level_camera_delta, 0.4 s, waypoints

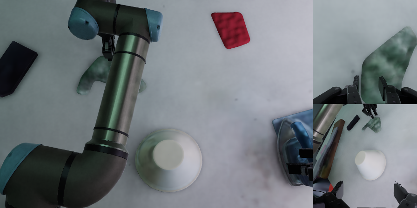R 318 800 84, -79 61 9, 58 68 45, 87. L -148 1042 457, 1 96 -28, 3 -28 -96, 37. Camera 1074, 0 96 26, 100 0 0

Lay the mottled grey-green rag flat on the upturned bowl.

R500500500500500500501 L497510498500501499499
